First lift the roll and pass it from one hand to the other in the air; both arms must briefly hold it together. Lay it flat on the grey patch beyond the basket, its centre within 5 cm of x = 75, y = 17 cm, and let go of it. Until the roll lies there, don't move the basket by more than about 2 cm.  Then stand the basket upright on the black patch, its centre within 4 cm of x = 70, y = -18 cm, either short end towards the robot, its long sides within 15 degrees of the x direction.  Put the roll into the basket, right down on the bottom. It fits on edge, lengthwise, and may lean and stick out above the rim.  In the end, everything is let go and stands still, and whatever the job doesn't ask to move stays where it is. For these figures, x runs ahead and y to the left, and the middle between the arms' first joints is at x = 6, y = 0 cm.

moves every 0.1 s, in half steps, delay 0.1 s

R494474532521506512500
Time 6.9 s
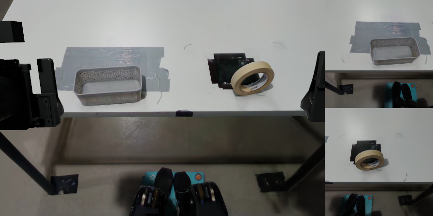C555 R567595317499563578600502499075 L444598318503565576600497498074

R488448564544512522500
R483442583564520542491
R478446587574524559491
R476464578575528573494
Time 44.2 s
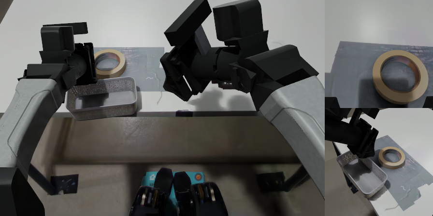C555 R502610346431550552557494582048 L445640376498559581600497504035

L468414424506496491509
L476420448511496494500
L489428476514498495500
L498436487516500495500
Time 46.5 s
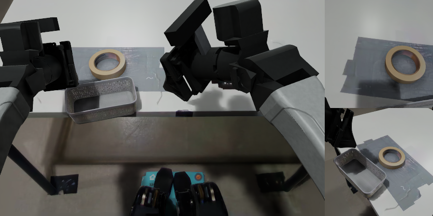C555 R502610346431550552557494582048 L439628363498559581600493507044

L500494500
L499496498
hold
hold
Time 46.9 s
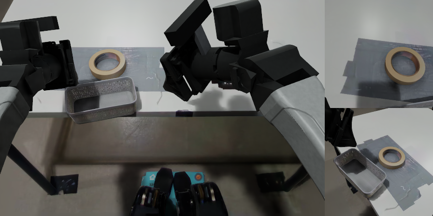C555 R502610346431550552557494582048 L439627363498558581599493507044

hold
L492506489497488500500
L484512479496478498500
L480520470494472499500
L478526461493470498500
L488518471500478500500
L495506486507488500500
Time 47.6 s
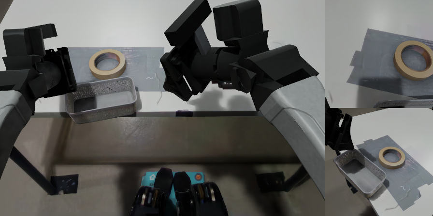C555 R502610346431550552557494582048 L436632360490563577598493518044

L500502497511494502500
L500504503513496500500
L501508502511498502500
L502508499511498502500
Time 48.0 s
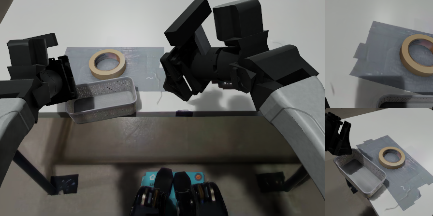C555 R502610346431550552557494582048 L435638359488563576598493521044

L503508498508498501500
L502506496508498501500
L501502494506498501500
L502502489
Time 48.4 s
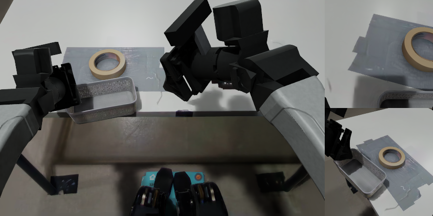C555 R502610346431550552557494582048 L435643358488564576597493521044

L503494490
L502488493
L503480498507498502500
L502478499508498501500
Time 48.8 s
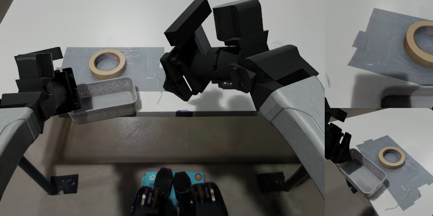C555 R502610346431550552557494582048 L435645357488565575597493521044

L502478499507498502500
L502478499508498501500
L502480499506498501500
L503486498
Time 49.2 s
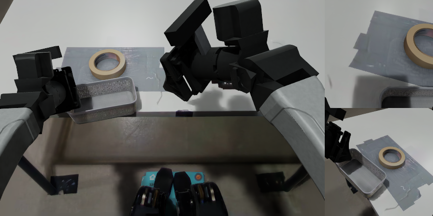C555 R502610345431550552557494582048 L435644357487564576597493522044

L504498499
L504504499
L504506499
L504506499
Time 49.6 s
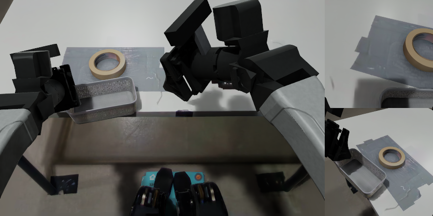C555 R502610345431550552557494582048 L435642357487562577597493522044

L502506499
L502506499
L500506500
L500506500
L499506498
L500504500
L500506500
L500504500
L500504500
L500504500
L500504500
L500504500
L500504500
L500506503500500500493
L500508503503500500493
L500512500500500500487
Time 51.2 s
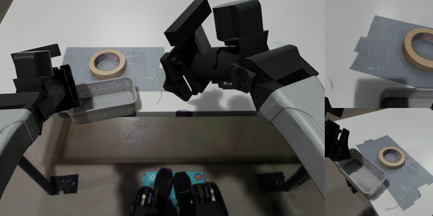C555 R502610345431550552557494582048 L435642357487562577597493522037

L500518500
L500510500500500500464
L500508503500500500476
L500504503503500500482
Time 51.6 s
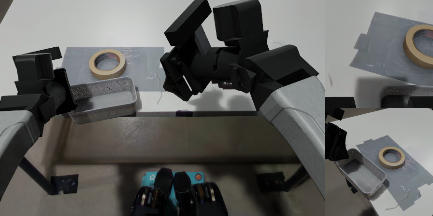C555 R502610345431550552557494582048 L435644357487563576597493522010

L500504503
L500504503
L500504503
L500504500
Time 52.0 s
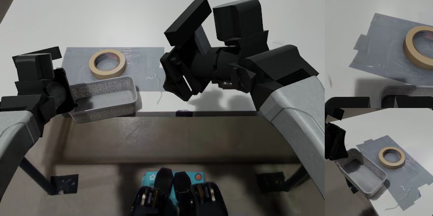C555 R502610345431550552557494582048 L435644357487562577597493522003

L500504500
L499504498
L499504498
L499504498
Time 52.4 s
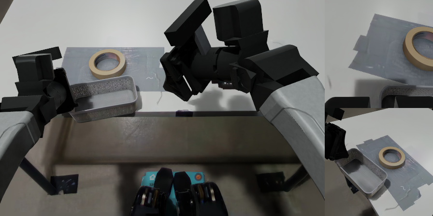C555 R502610345431550552557494582048 L435644358487562578597492522003

L499504496
L499504496
L499504496
L499504496
L499504496
L499504496
L499504496
L499504496
L499504496
L499504496
L499502496
L499502496
L499504496
L499502496
L499502496
L499502496
L499502496
L499502496
L499502496
L499502496
L500494497
L502486499500500500497
L508462501506504501497
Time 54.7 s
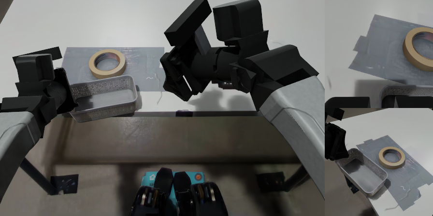C555 R502610345431550552557494582048 L435644358487561578597493522003

L514438505513506500497
L543426520513524500497
L572414539516540498497
L599420558515558496497
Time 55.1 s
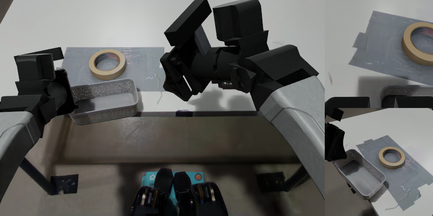C555 R502610345431550552557494582048 L437642355489564576598495519003

L617444569510570493497
L624470572504572492497
L623482567498572491497
L615476563502566489497
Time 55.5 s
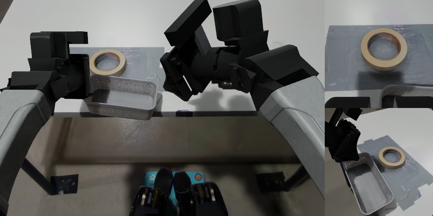C555 R502610345431550552557494582048 L453639364515567573599496484002

L610464563504560489497
L588458557509548488497
L572456553512536489497
L550458543513524488497
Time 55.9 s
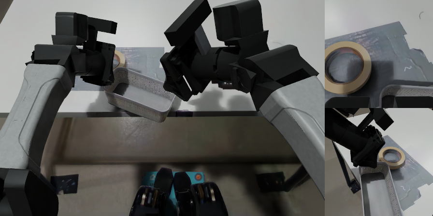C555 R502610345431550552557494582048 L465638371531569565592494462002

L536460541515514486497
L526462531515508486497
L522464529516506488497
L520464527516504488497
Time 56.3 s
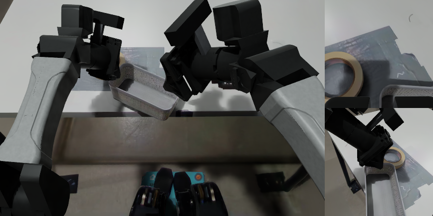C555 R502610345431550552557494582048 L468637374536569563590494456002

L520462530518504487497
L520460530518502487497
L520460530518502487497
L518462531519502488497
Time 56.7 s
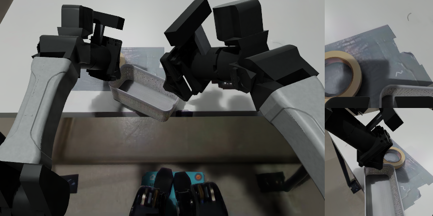C555 R502610345431550552557494582048 L468637373537569562589493455002

L514468529516500491497
L510478523512500493497
L505486516508500497497
L500496507
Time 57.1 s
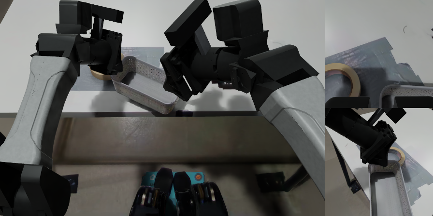C555 R502610345431550552557494582048 L471633377540563566588492454002

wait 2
L499504498
L499504498
L499504498
L498502497
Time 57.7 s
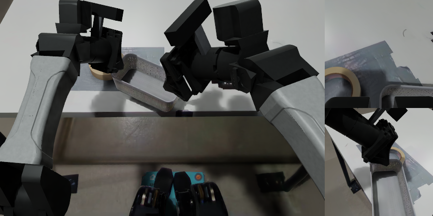C555 R502610345431550552557494582048 L471633378541562567588492454002

hold
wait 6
R480494517512498506500
R462488536521494512500
R439508546524490515500
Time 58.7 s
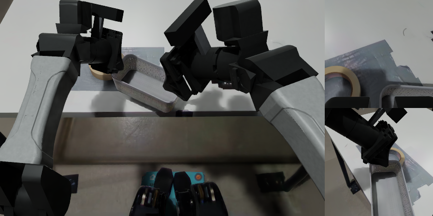C555 R502610346430549553557493582048 L471633377541563567588492454002

R422524549525486516500
R415562544515484514500
R417594540504486509500
R432600533495490504500
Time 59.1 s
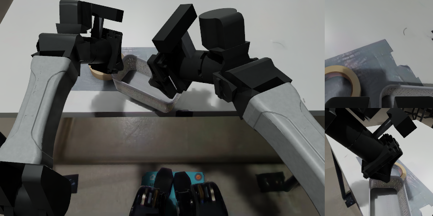C555 R493614352425539553553488584048 L471633377540563566588492454002

R446588525492494503500
R457566520494496502500
R464552515496498501500
R470544510496498501500
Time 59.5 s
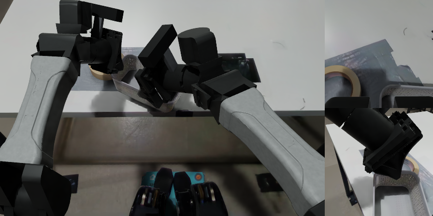C555 R485628355423542549550491586048 L471633377540563566588492454002

R476540508494498499500
R483528508
R488518507
R489510506498500501460
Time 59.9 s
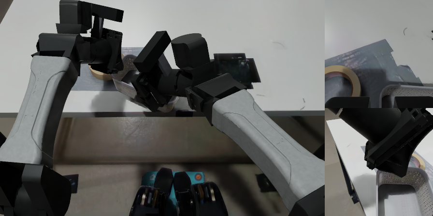C555 R484632355423544547549493587048 L471633377540563566588492454002

R489508506500500503460
R489508506500500503467
R489508506500500503488
R490508507
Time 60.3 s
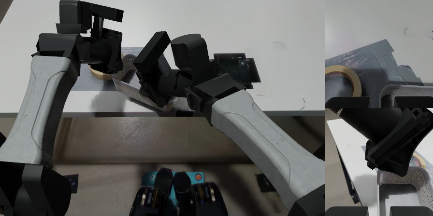C555 R483632355423543547549493587002 L470633377539563567589493455003

R493506508
R495506506 L506498498
R496504505 L508498497
R498504504 L510496497
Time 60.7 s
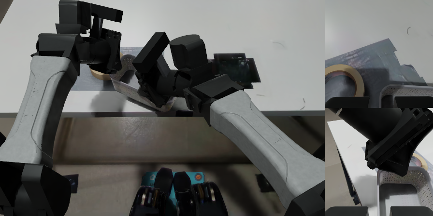C555 R482632355422543546549494587002 L469633378538563567589494455003

R501502504 L510498497
L512496496
L512496496
L511498494
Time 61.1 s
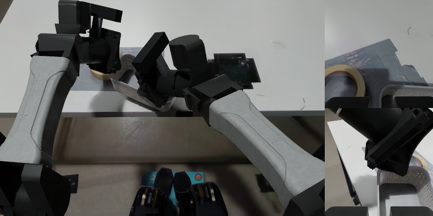C555 R482633356422543546549494587002 L469633378538563568589494455003

L511496494
L511498494
L511496494499502496540
L511496494499502496540
L508496497500502497537
R500490497 L488498504502496503516
R501484494 L473504510503492508500
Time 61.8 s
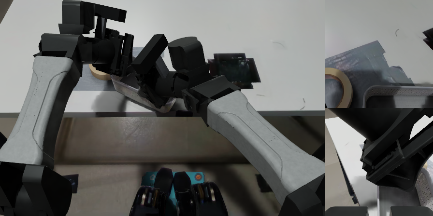C555 R482635357423544547550494587002 L474633376545562565586489451047

R501484494 L473504510502492506500
R501484494 L474504509502492506500
R501484494 L478486507506492505500
R501484494 L481466504509492506500
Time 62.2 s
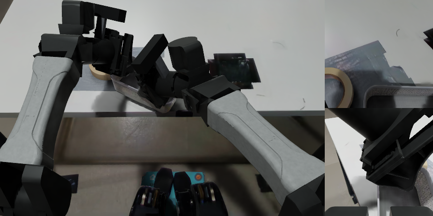C555 R482635357423544547550494587002 L473633376543562565587490452046

R501486494 L476418515525486504500
R501486494 L471378524538480501500
R514482509503510500499 L433386548544450499500
R528478524504520502499 L399412569546422498500
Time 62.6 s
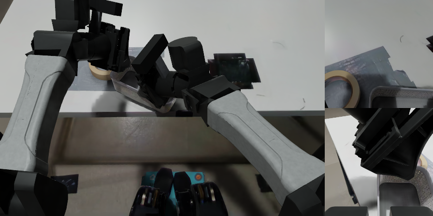C555 R482635357423544547550494587002 L470621377537555575591496458046

R566478545504542502499 L377476573530406497500
R600484563502560503499 L367528575518400497500
R639494575498578501499 L382560569510412497500
R665504586497588500499 L398572564510424497500
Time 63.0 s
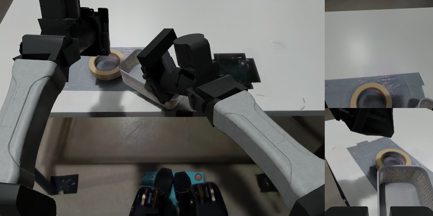C555 R492631362434543562566494575002 L455616383502544590600499498046

R675512586494592499499 L436592551504452499506
R673516580493592498499 L465610536497476500506
R668516574493590498499 L480608517488490501506
R664514572494588499499 L486594508486494501500
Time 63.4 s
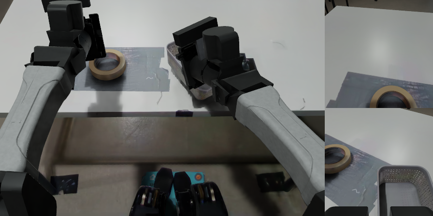C555 R514631373462544581589494545002 L449625386487544589599499515053

R647516569494580499499 L487560510491496502500
R635534566490572497499 L488544514496496501500
R597554549488550497499 L488538514496496501500
R565560533485532496499 L486536515
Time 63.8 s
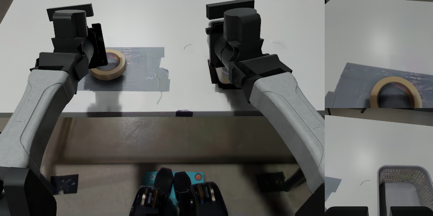C555 R534624384493539592599495510002 L449630385487547587599499515053

R536562515485518496499 L488538514
R520552510488510497499 L488536514
R514548505488508497499 L491534514
R514546505490506497499 L493528510
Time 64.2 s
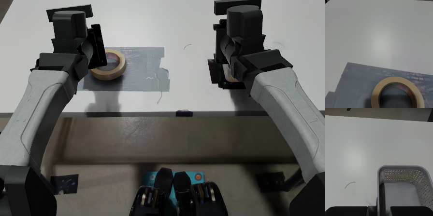C555 R539626386501541591600495502002 L448632386486548587599500516053

R514546505490506497499 L498512507
R512550506490506497499 L500492503
R512548506490506497499 L501484502
R510540503490504497499 L501484502
